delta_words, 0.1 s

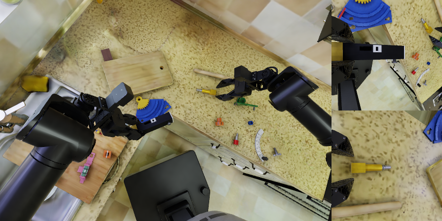R 373 767 256, -43 90 6, 15 0 99, 44. L 1 635 53, 66 74 -11, 33 -42 -85, 32. Camera 799, 14 97 19, 99 -14 0

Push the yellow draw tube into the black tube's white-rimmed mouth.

R left 2 down 4 away 1 tipaway 0 close 1 L right 0 close 32
